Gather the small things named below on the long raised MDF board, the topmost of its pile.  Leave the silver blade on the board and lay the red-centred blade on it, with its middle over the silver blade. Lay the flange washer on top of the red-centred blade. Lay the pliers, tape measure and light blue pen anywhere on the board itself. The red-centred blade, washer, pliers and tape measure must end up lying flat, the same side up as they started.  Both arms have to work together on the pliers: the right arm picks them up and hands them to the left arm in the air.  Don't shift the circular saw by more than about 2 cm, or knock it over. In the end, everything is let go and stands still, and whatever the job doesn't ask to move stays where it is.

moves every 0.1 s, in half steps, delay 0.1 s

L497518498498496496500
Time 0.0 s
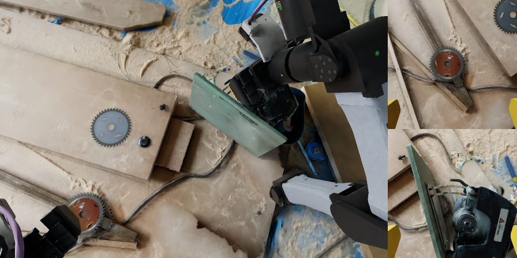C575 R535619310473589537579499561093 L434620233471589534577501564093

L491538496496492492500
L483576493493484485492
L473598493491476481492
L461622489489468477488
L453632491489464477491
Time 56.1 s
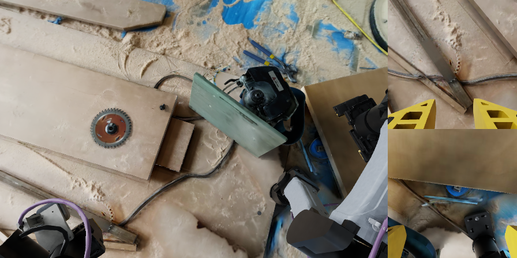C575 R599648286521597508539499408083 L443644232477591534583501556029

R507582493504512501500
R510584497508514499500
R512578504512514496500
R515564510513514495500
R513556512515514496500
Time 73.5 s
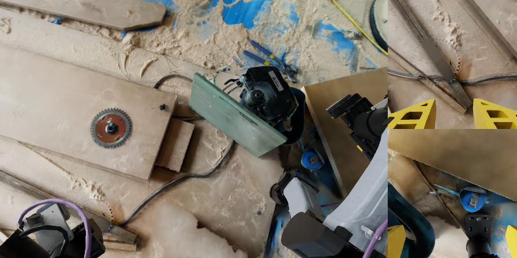C575 R596646288514597518560506420084 L443644232476591534583501556029

R518500481493500490500
R513498482493500493500
R508498481495500494500
R508498481495500494500
R508498481495500494500
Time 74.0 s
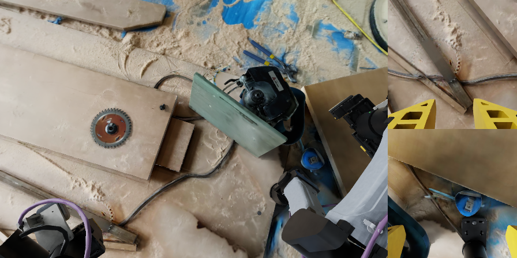C575 R598647288516597516560504420084 L443644232476591534583501556029

R506496485495500494500
R502496487
R500496490
R496498492
R496500495
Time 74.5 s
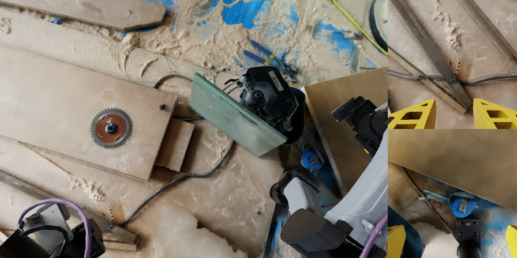C575 R600646286519597515560500420084 L443644232476591534583501556029

R495500497
R495502497
R497502498
hold
R498518496499504504500
R499536492501508506500
R499566487503514507500
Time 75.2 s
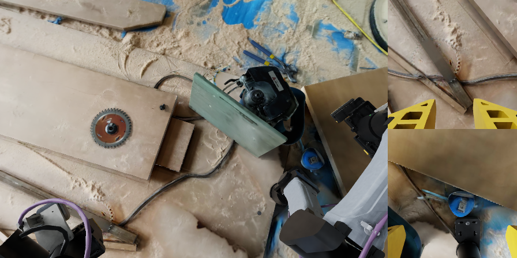C575 R599648285519597513560499420084 L443644232476591534583501556029

R503584490507518505500
R507586497512520501500
R513582506516522502500
R516570512518522498500
R517564514520522500500
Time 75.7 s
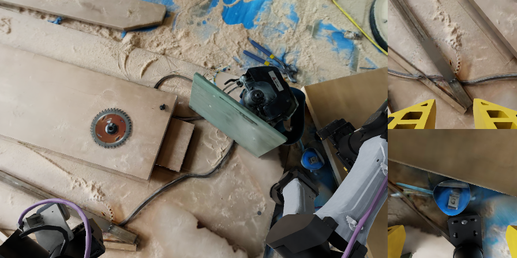C575 R597667277514599506551498414084 L443644232476591534583501556029

R514554515518520498500
R514548515518520498500
R513540516518516498500
R511538515518516498500
R510534517516512499500
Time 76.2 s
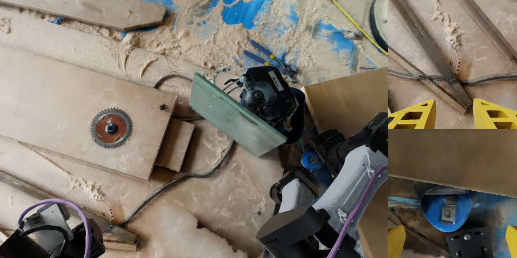C575 R597679275513599507542501409084 L443644232476591534583501556029

R509532519516512499500
R508528520516508499500
R508526520514508498500
R506524519514506498500
R505522521515504496500
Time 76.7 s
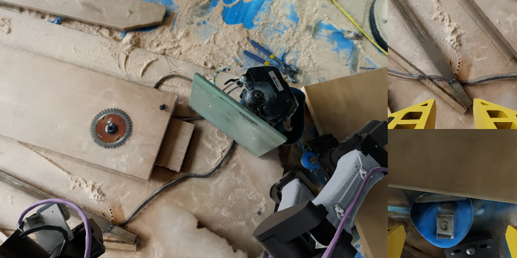C575 R597686274512599508538503408084 L443644232476591534583501556029

R503520520513500495500
R502518521513498495500
R500516520512496494500
R499516519512494494500
R494516518509490494500
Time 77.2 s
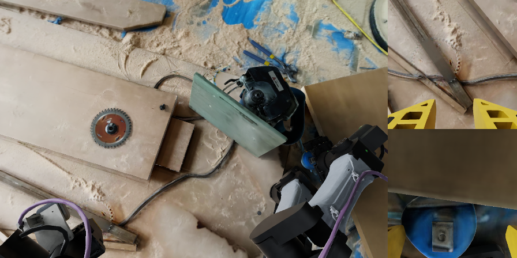C575 R596690274514598511539505408084 L443644232476591534583501556029

R490520515507490497500
R483522510504488498500
R484520506504490498500
R489514505502492497500
R500502510503496495500
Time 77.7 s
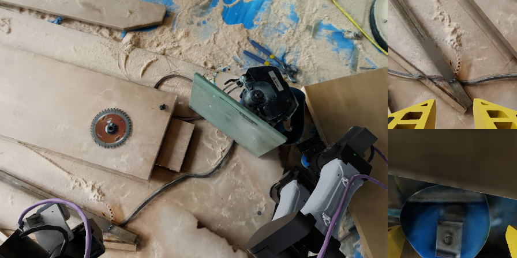C575 R593694275515598514544506410084 L443644232476591534583501556029

R505496513503498495500
R506498512
R506498512
R506496512
R507496510
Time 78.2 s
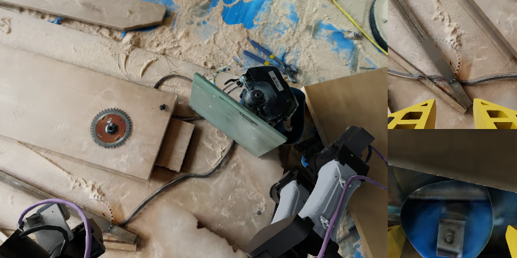C575 R593694275516598514546505411084 L443644232476591534583501556029

R507498507
R505498506
R502498504
hold
hold
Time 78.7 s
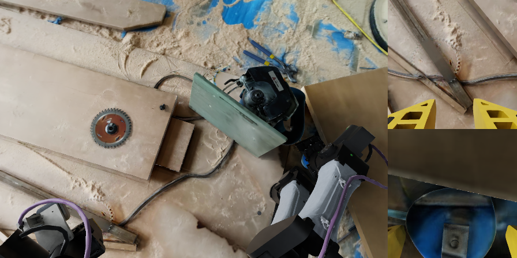C575 R594694276518597516545506411084 L443644232476591534583501556029

hold
R502500504
R503502507
R506500509
R504500508
R504500505499500502494
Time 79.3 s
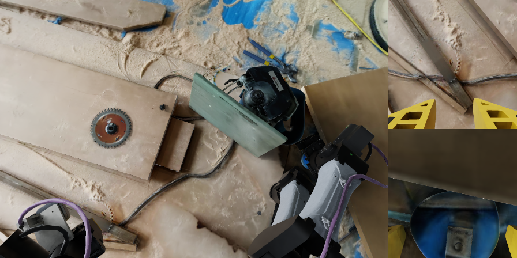C575 R594694277518597517546507411084 L443644232476591534583501556029

R503500502500500500494
R503498502500500500492
R502498501500500500495
R502498501500500500460
R502498501500500500460
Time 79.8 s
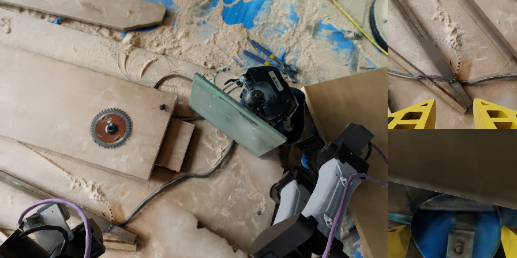C575 R594694277518597517546507411071 L443644232476591534583501556029

R502498501500500500460
R502498501500500500460
R502498501500500500460
hold
hold
hold
